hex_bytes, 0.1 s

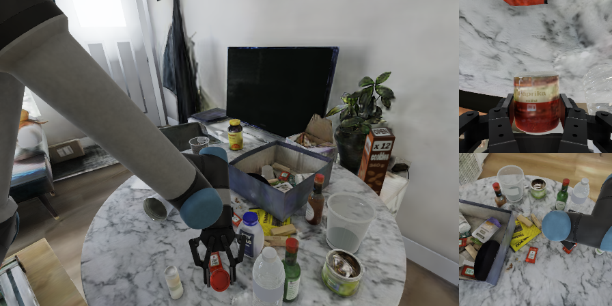R -46 479 320, 4 70 -71, 100 3 8, 43. Camera 551, -2 46 89, 100 5 0

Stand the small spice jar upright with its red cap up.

8027F381E7E57967EAF7E
